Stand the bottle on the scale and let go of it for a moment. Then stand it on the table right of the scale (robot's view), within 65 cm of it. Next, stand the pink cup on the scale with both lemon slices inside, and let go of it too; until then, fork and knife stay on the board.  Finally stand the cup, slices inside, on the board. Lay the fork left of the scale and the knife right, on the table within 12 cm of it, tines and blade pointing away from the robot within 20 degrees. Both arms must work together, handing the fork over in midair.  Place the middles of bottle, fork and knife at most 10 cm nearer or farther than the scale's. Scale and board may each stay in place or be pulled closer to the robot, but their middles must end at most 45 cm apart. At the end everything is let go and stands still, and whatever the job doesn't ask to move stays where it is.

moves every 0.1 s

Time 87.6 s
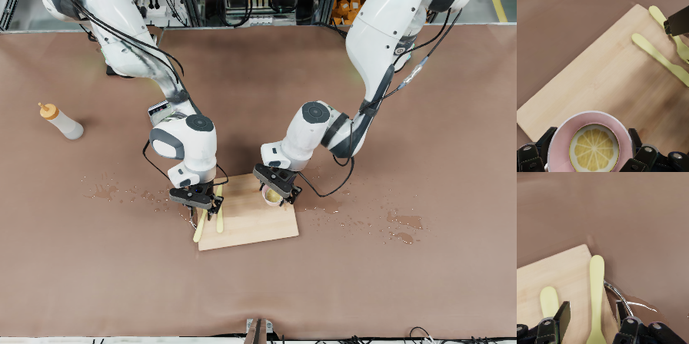C570 R447749301488587451403500524049e403627412 L504741314472589465422500563075e586625411

R499512502500500499479 L501504500
R499515502500500500480 L500507501
R498515502500500500495 L500509501
R499512501 L500511501
R500509500 L500513501
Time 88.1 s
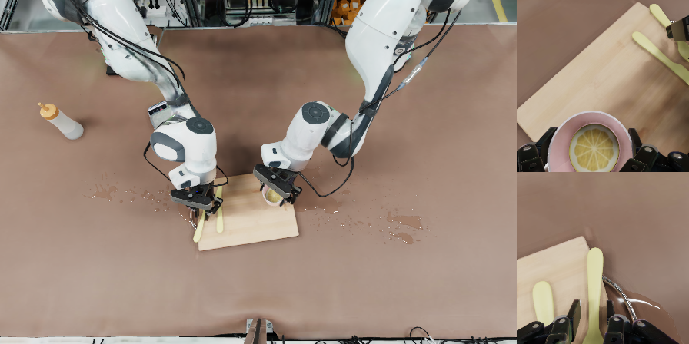C570 R447754302488587452403500524028e404629411 L504742314472589465422501563075e586625411

R500506499 L500511500
R500505499 L499509499
R501504498 L498506499
R501503498 L498505498
R501503498 L498504498
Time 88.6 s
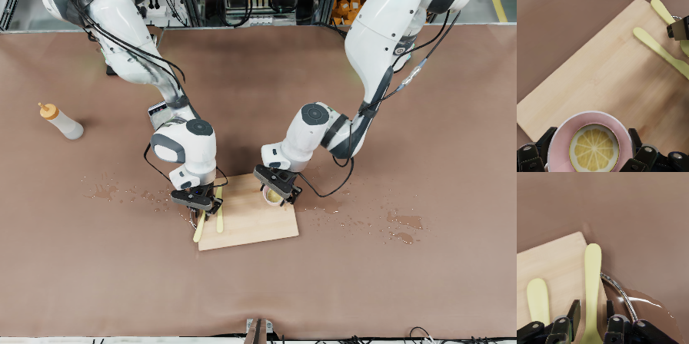C570 R447757302488587452403500524028e405630410 L505744314473590465422501563075e586626411

R502502498 L498504498
R502502498 L498504498499500501514
R502502498 L498504498499500501511
R502502498 L498502499500500501511
R502502498 L499502499500500501507
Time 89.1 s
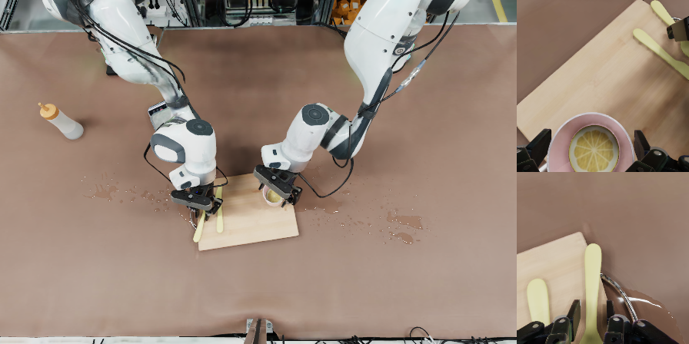C570 R447757302488587452403500524028e405630410 L504744314472589464422500563085e586626410

R502502498
R502502498
R501502498
R501502499
R500502499
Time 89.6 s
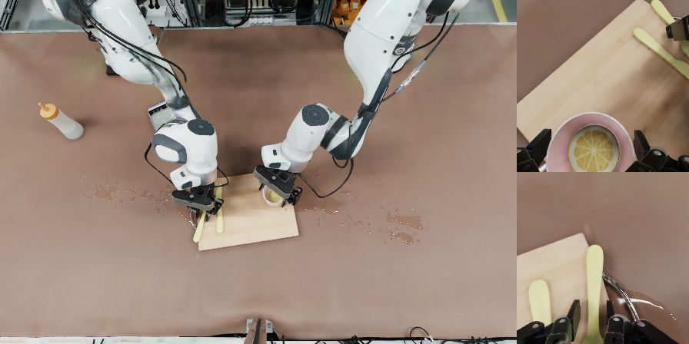C570 R447757301488586451403500524028e406630411 L504745314472589464422500563085e586626410

hold
hold
R499502501 L499492500
R499502501 L499486501
R499502501 L500474501
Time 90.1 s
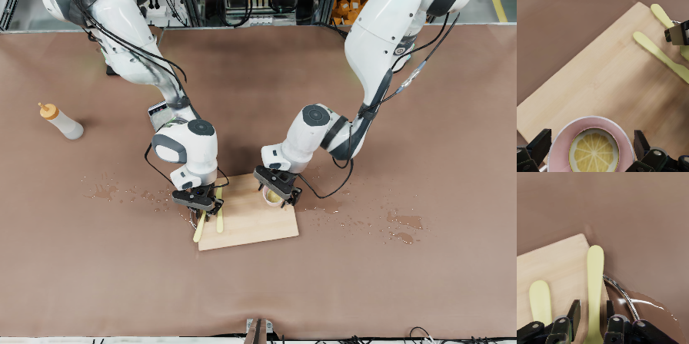C570 R447757301488586451403500524028e406631411 L504744313471589464422500563085e586626410

R499502501 L502464502
R499502501 L504460505
R499502501 L506460507
R499502501 L508470509502500497500
R499502501 L508481510502500497500
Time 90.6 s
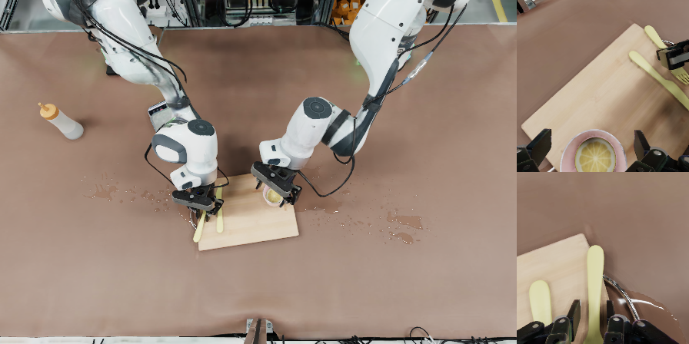C570 R447757301488586451403500524028e406631411 L502733311470588463422499563085e588622412

R499502501501500500472 L508491510502500498500
R499502501501500500472 L508497510
R499502501501500500473 L508498510
R501502502501500500487 L508498510
R501502502501500500487 L507497510
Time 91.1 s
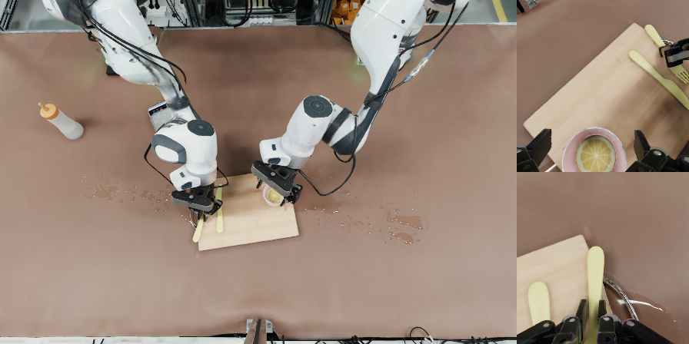C570 R447756301488586451403500524013e406631411 L503732312471589464422500563085e588621413

R501502502501500500487 L506496508
R501502502 L505495506
R501502502 L503496504
R501502502 L501498502
R501502502
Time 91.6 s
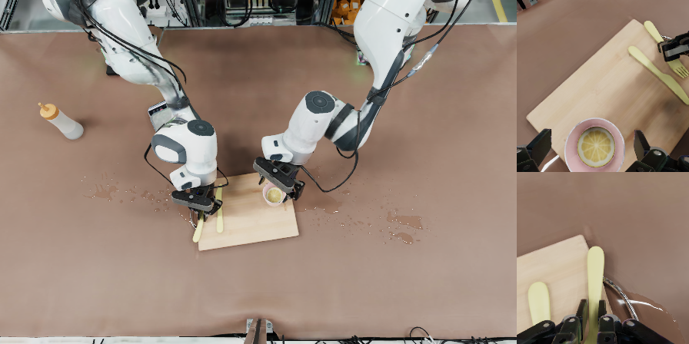C570 R447756301488586451403500524013e405630411 L505731314471589465422500563085e590619415

R501493502 L499502499
R501483502 L498503498
R501470505 L498502498
R502456509 L498502498
R502451512501497500490 L498502498
R501450516501494500490 L498502498
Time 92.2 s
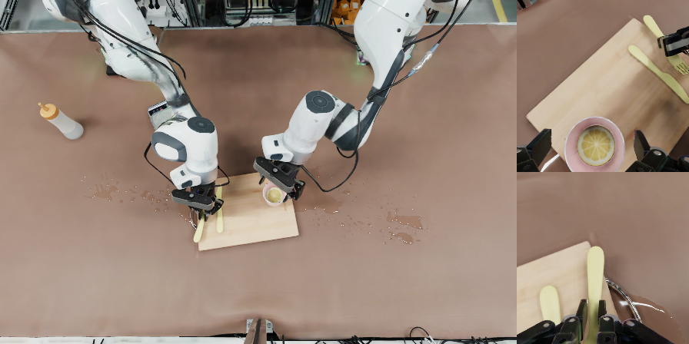C570 R449751300489586450403501523013e404628412 L505731314471589465422500563085e590619415

R498457520502486501490 L498502498
R495465523503479502490 L498502497
R495469524503474501490 L498502497
R494471523502471501490 L498502497
R495470523501470500490 L498501497
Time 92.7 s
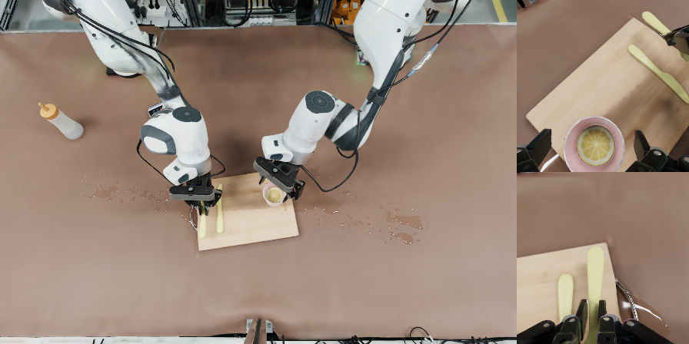C570 R450745303501586450400500499013e398622413 L505731315472589465422500563085e590619415

R496470524501470500490 L498501497
R497470526501470501490 L498500497
R498470526500470501490 L498499497
R498470526500470501490 L498499497
R498470526499470501490 L499499497
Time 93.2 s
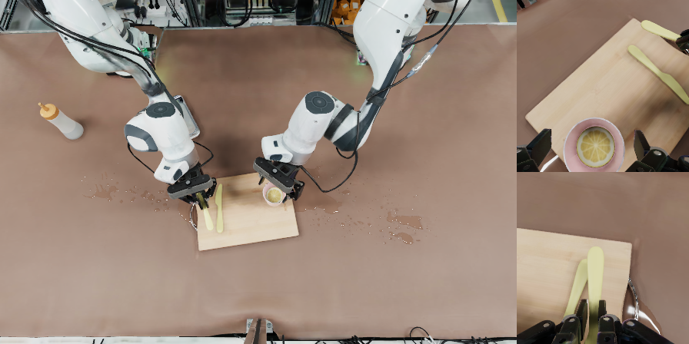C570 R451742308517587453405501468013e388618411 L505731314471589465422500563085e589619414

R498471526499470501490
R498472526499471501490
R498474526499471501490 L493498503499508500465
R498475527499471501490 L486495507499516500465
R498478527499470501490 L475492512500522501466
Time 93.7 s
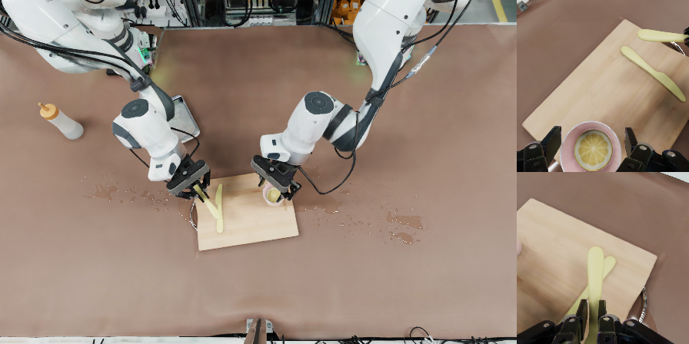C570 R452735313534586462425501434013e370616407 L502730315469589466428501570060e590620413

R499482526500470502490 L469489515500524502482
R500486526500470502490 L466488516501525501500
R503488525501470501490 L464488517501525501500
R505490526501469501490 L462487517501526501500
R506491528501469501490 L461487517501526502500
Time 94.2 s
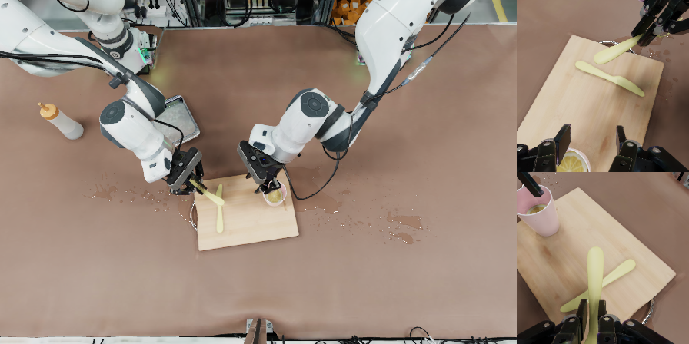C570 R451731318544586475451500413013e352619405 L489726321458588477454501589050e593622409

R507491527501470501490 L464488516501525502500
R508491524501473500490 L468489514501522502500
R508491522501476500490 L473491511501519501500
R508491520501478500490 L478492510502516501500
R508492520501480501490 L482492508502514501500
